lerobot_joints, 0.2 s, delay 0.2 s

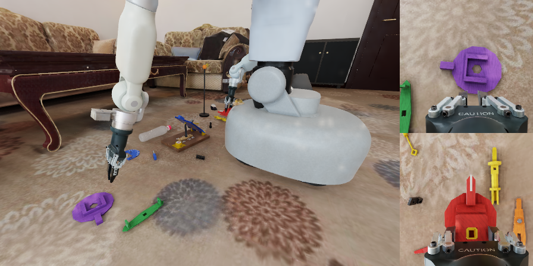R joints -40 28 -29 84 109 -42 23, 338 -347 103, 6 23 -97, -20 -95 -24, 52. L joints -18 -38 121 -66 166 -14 -21, 384 603 92, 12 35 -93, 97 -22 5, 19. Camera -126 840 474, 47 -78 -41, -86 -52 0
{"right_j1.pos": -40.1, "right_j2.pos": 28.0, "right_j3.pos": -28.5, "right_j4.pos": 84.0, "right_j5.pos": 109.3, "right_j6.pos": -41.5, "right_j7.pos": 22.8, "right_grip.pos": 52, "left_j1.pos": -17.9, "left_j2.pos": -38.0, "left_j3.pos": 120.9, "left_j4.pos": -66.0, "left_j5.pos": 166.5, "left_j6.pos": -13.6, "left_j7.pos": -20.5, "left_grip.pos": 19}

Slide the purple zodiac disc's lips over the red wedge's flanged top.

{"right_j1.pos": -25.8, "right_j2.pos": 30.5, "right_j3.pos": -45.8, "right_j4.pos": 88.1, "right_j5.pos": 78.0, "right_j6.pos": -38.9, "right_j7.pos": -4.2, "right_grip.pos": 11, "left_j1.pos": -12.3, "left_j2.pos": -45.3, "left_j3.pos": 129.4, "left_j4.pos": -57.9, "left_j5.pos": 160.9, "left_j6.pos": -10.9, "left_j7.pos": -14.2, "left_grip.pos": 18}
